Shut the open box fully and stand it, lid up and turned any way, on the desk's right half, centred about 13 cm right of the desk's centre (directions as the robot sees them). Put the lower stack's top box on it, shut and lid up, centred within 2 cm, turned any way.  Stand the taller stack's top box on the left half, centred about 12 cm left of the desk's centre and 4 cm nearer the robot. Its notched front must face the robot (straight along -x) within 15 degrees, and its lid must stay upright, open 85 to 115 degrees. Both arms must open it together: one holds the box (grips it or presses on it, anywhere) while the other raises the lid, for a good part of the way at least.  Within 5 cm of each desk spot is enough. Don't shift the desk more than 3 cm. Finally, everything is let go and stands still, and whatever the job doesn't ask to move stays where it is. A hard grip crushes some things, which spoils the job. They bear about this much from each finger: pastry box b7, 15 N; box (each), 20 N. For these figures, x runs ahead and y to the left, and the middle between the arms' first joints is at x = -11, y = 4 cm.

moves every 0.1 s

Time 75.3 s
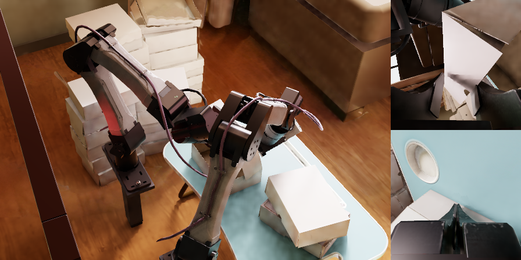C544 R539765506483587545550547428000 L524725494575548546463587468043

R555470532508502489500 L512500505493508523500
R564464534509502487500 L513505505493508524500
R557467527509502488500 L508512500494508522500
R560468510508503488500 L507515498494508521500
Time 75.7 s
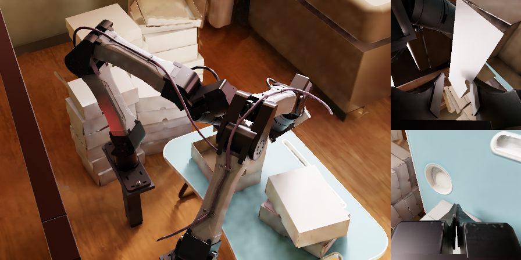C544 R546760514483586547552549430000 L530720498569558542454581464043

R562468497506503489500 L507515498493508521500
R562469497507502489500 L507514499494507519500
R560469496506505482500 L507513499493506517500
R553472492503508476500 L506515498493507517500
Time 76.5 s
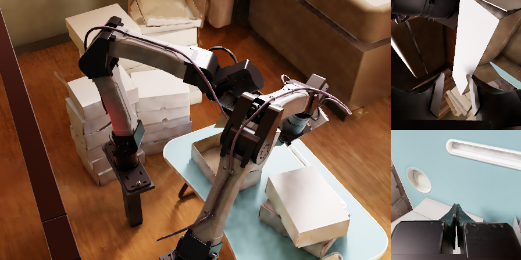C544 R558755503495592539551536422000 L538717503561570537442571461043

R553447500508510469500 L495519491495505511500
R554446492505512467500 L495518491496504510500
R553447495506511469500 L496517492496504509500
R551448502509509472500 L496517492496503508500
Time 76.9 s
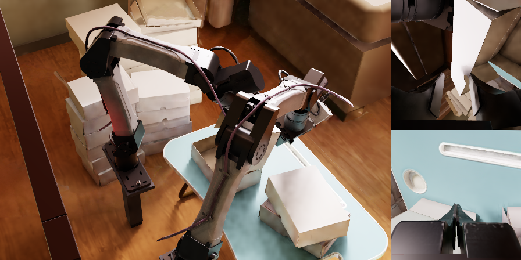C544 R561751500506593536552528419000 L537719502559573536438569461043

R549444497508508474500 L496514493496503507500
R549438490507508474500 L497510495497502505500
R547440491507507476500 L498505497498501503500
R545443494508506477500 L499502499
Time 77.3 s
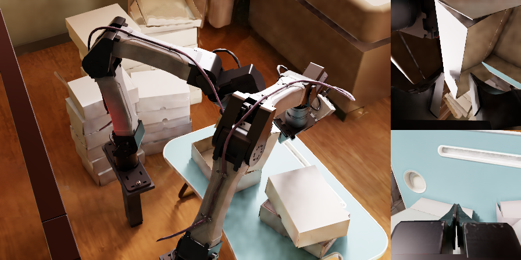C544 R562746498512593535552525418000 L537722500555577532434564461043

R546443493507506477500
R549435487507506476500 L500499500500499499531
R549436489507506476500 L500499500500499499531
R549438493509506476500 L500499500500500499519
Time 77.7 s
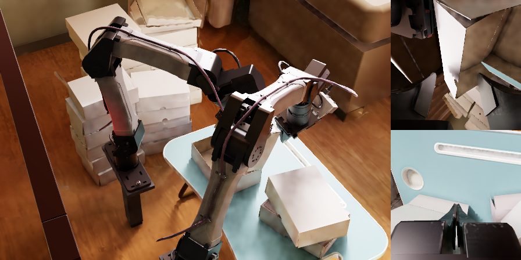C544 R563742495513593534553522418000 L536722500555577532433564461074

R548433489508506475500 L499499499
R545440491508506477500
R545443493508506477500
R546439490508507476500 L498499499
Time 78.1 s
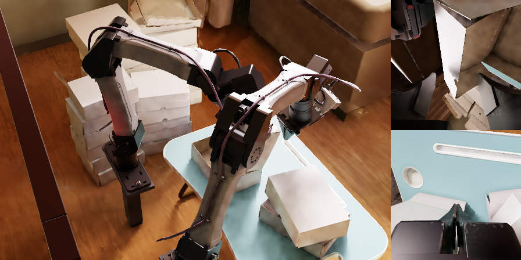C544 R564738492515593533553520418000 L536722500555577532433564461074

R545442492508506477500 L498499499500500499513
R545444494509506477500 L497497498500500499513
R544448496509506478500 L495495497500500499509
R543451497509506478500 L487483493
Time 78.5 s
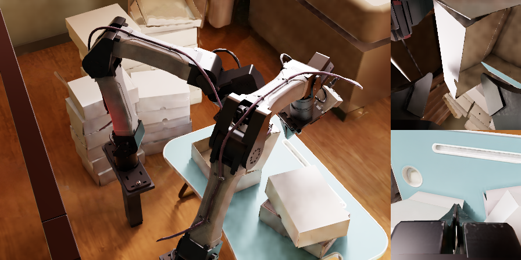C544 R564736491516593532553519417000 L536722500555577532433563461087

R543452498509506478500 L480474489
R543452499509506478500 L481471490
R539456500509506480500 L480471494
R530466502507504484500 L481476498502497500500
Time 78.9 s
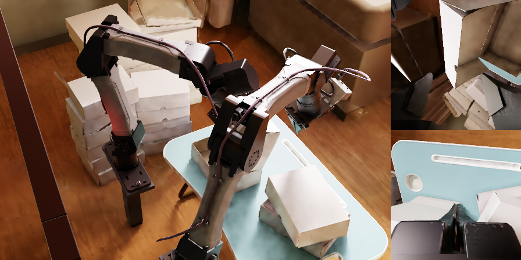C544 R571727489527590535552517416000 L532715496556577529433563461087

R521482505505503488500 L482479499503497501500
R514496507503501493500 L484481500503497500500
R509503507501501496500 L485483502503497499500
R504504505 L486484502503497499500
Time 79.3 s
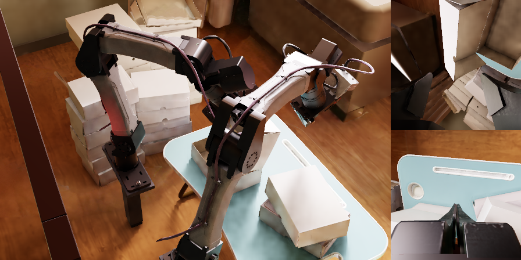C544 R575722490536586538552515416000 L529711494555579529432562460087

R501506503 L488484502503497499500
R499507502 L490484502503498498500
R498507501 L491485503503498498500
R498507500 L491486503504498498500
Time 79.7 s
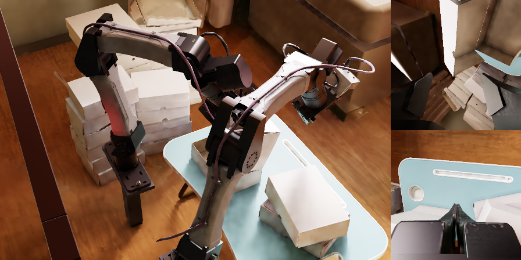C544 R576722491537585538552515416000 L527709493555579529432562460087

R498508500 L492487503504498498500
R498508499 L494489504503498498500
R498507499 L495491505503498498500
R498507499 L496491506503498498500
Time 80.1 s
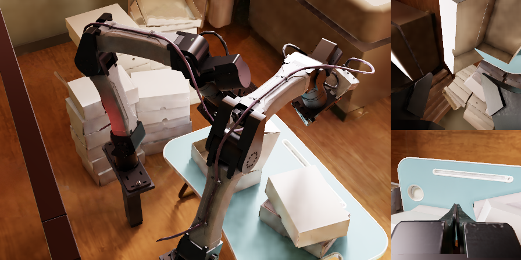C544 R576722490537585538552515416000 L526708492554579529432561460087

R499505500 L497491505503498497500
R499505500 L497491505503498497500
R499505500 L498492504502498497500
R498503500 L499495503
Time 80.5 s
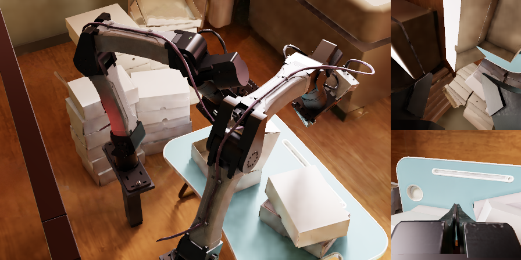C544 R576723490536585537552515416000 L525706493555577531434564460087

L500498501
hold
hold
hold
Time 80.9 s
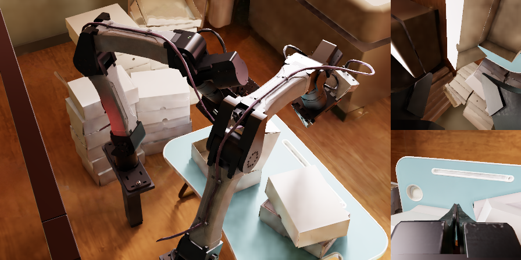C544 R576724490536586537552515416000 L525705494556576532435564460087

hold
hold
hold
hold
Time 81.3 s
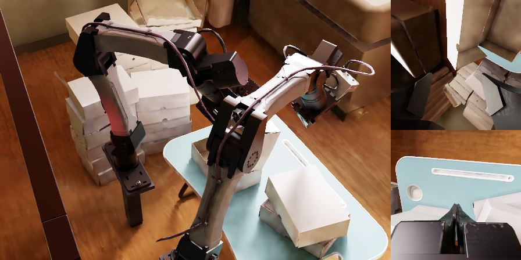C544 R576724490536586537552515416000 L525705494556576532435564460087

hold
hold
hold
hold
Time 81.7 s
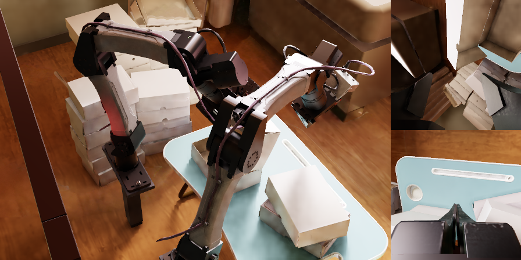C544 R576724490536586537552515416000 L525705494556576532435564460087

hold
hold
hold
hold
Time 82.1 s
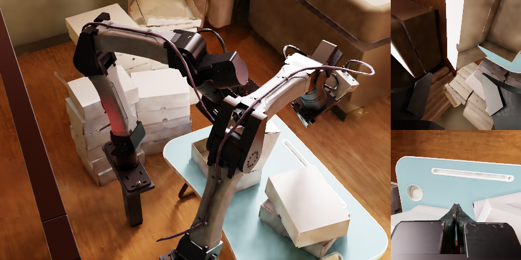C544 R576724490536586537552515416000 L525705494556576532435564460087

done
